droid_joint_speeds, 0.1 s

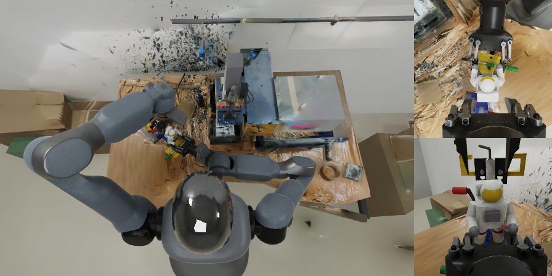R joints -14 55 -50 125 63 -24 35, 395 159 207, 55 74 -39, 80 -61 -3, 52. L joints 84 68 -59 -109 -52 9 64, 403 171 319, 6 11 -99, -84 54 1, 55. Camera -16 -15 1283, 36 1 -93, -1 -100 -1

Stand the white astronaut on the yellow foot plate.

[0.00, 0.00, 0.00, 0.00, 0.00, 0.00, 0.00, 0.69, 0.05, -0.04, 0.04, 0.00, 0.04, -0.03, -0.05, 0.46]
